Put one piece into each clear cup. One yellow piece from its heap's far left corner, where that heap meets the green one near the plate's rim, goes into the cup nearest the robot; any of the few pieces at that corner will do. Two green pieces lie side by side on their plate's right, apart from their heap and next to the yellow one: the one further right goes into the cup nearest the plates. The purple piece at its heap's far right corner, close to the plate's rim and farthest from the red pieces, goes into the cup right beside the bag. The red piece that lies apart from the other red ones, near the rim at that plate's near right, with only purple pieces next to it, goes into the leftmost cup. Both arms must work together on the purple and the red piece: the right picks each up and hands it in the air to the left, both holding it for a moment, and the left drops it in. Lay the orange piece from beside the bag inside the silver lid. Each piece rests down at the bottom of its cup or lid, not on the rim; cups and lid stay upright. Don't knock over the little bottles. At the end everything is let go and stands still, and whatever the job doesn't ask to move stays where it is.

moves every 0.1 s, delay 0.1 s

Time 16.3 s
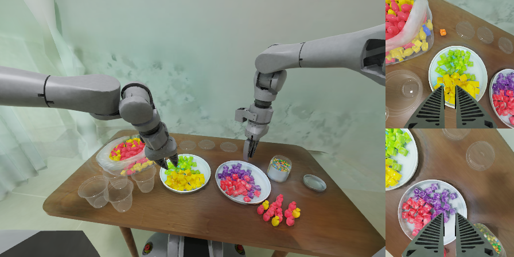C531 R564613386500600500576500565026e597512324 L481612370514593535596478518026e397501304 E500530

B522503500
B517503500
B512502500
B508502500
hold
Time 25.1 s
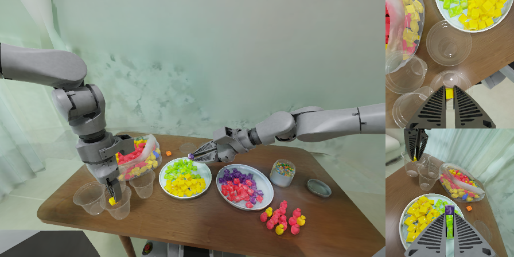C530 R503607374425560527499458591015e625528294 L438621334499600501578501437018e394487290 E500530

L503524499
L502522497
L502513498499500499514
L501505498499500500510
L500501500500500500506e503497502
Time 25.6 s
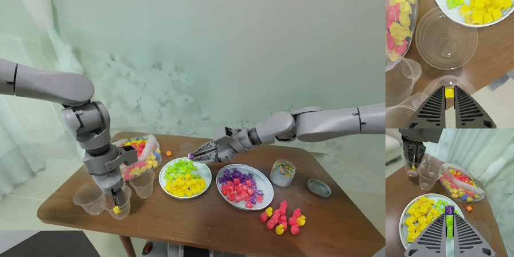C530 R503607374425560527499458591015e625528294 L438629334500600501578501437024e395489294 E500530

hold
L502499503
L502499503
hold
hold
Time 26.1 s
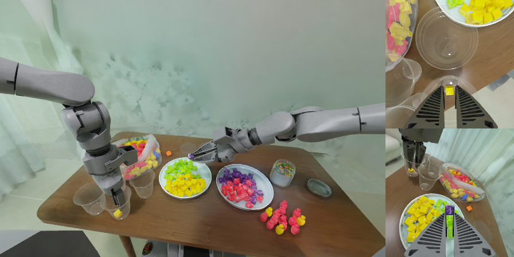C530 R503607374425560527499458591015e625528294 L438629334500600501578501437027e395488294 E500530

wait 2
L500494499
L500487500
L500473499
L500463499
L504454503506507496500
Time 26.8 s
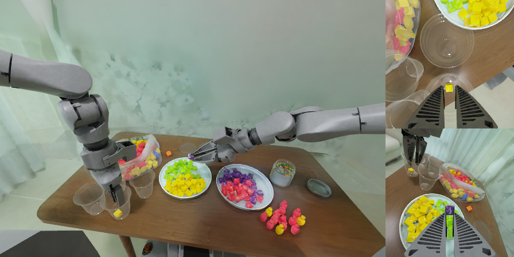C530 R503607374425560527499458591015e625528294 L438620333500600500578500437027e393487288 E500530

L507450506512515491500e468502443
L524464514514519488508e469515449
L541475526516520486508
L548488527515520486506
L552493524515520486500
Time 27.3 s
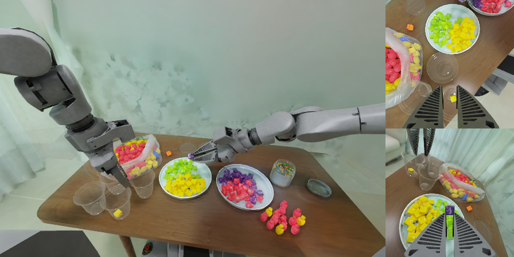C530 R501611377425560527499458591015e623532296 L449609348521595522554507416034e382495276 E500530

L553493526515521486500
L554493525514521486500e496516496
L553493526514521486500e500508505
L551489531516520486500
L549492529516520487500
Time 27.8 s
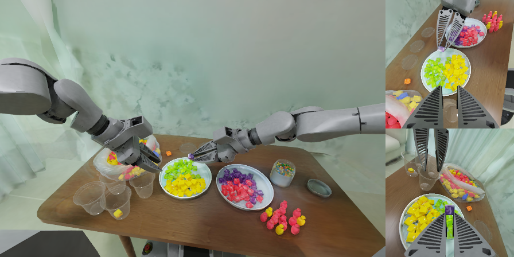C530 R501611377425560527499458591015e623532296 L472605361549581532527521406034e380503275 E500530

L547496525514520488500
L539501521512518490500e518492542
L533507515509515491500
L522509508506510494500
L514512502504507497500
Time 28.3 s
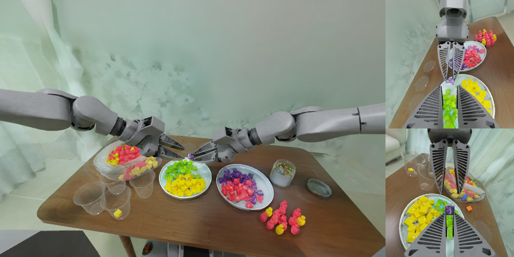C530 R501611377425560527499458591015e623532296 L492603374573562530504541409034e386502290 E500530

L506508500502503499500
L503503499
hold
hold
hold
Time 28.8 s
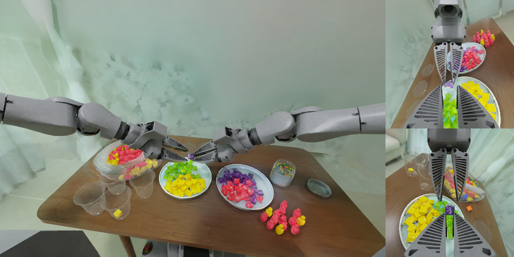C530 R501611377425560527499458591015e623532296 L494605374574560529502542409034e388504294 E500530

hold
L501503501
L503504503
L504504503
L504504503
L505504503
L505503502
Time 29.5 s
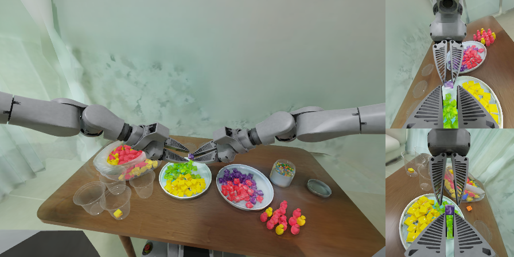C530 R501611377425560527499458591015e623532296 L495607375574561530501543410034e389504296 E500530

L506503502
L506503502
L505502502
L503501501499500499479
L502499501500500499479
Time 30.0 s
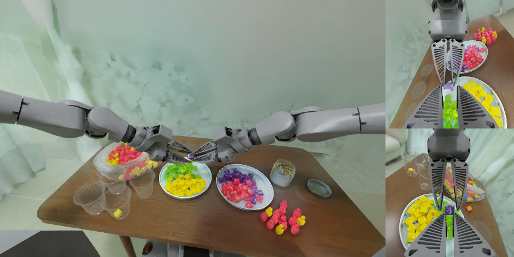C530 R501611377425560527499458591015e623532296 L498609376574561529501542409024e391504299 E500530

L501499500500500499490
L501499500500500500495
L501499500500500500495
L501499500500500500495
L501499500500500500505
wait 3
R500499500500500500510
R500499500500500500510
R500500500500500500508
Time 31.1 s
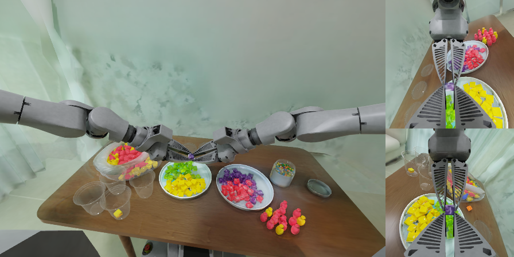C530 R501611377425560527499458591023e623532296 L498609376574561529501542409019e391504299 E500530

hold
hold
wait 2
R505496498 L497498499
R510492496 L495496498
R520489493496505496500 L490494497
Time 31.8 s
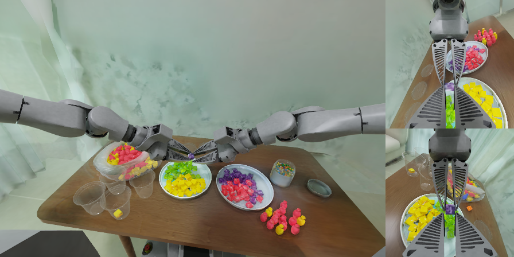C530 R502611376425560527499458591024e624531295 L498608375574560529501542409019e391504299 E500530

R527488491493509492500 L486492496
R532488489490513487500 L479494496498498503500
R535490488487516484500 L474496497496495506500
R536490487486517482500 L467497498494493508500
R536488488486517482500 L463498497493492509500
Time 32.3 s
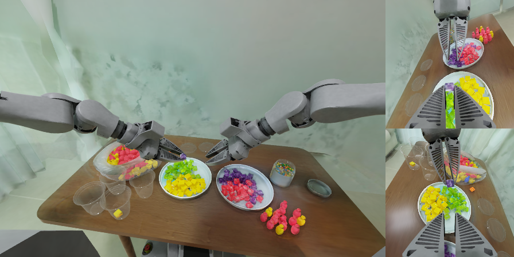C530 R517607370444578527512475596024e625523293 L488607373569566529503538407019e387502291 E500530

R537489488486517481500 L460498497492492510500
R538490489486517481500 L459498497492491510500e498483484
R538491489486517481500 L458498497492491511500e500482487
R537490488486517481500 L458495499493492512500
R537490488486517481500 L458497497493492511500
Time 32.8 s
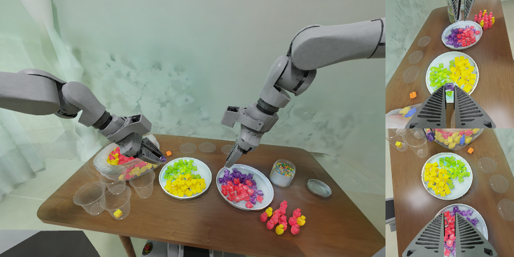C530 R537603360482598513540495592024e613505307 L466607369550583526512523403019e385495283 E500530

R536489488486516481500 L458500495492492511500
R543492485487516483500e465464513 L458500495492491511500
R550494482488516484500e474465503 L457501496492491512500
R549498484496510493500 L456501495491491512500
R548509483502504501500 L456501496491492512500
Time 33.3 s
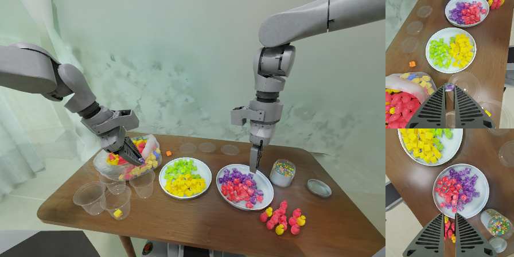C530 R557602352508599493561500579024e601493313 L448608366532593519522512403019e388488283 E500530

R534527486504503505500 L458501496492492511500e509491509
R516538492504503506500e529511474 L460502495492492511500e508494509
R504541497504502505500e516507485 L463507494492492510500
R497537503505501504500 L467508496493493510500
R497538503504501504500 L479511497494495508500
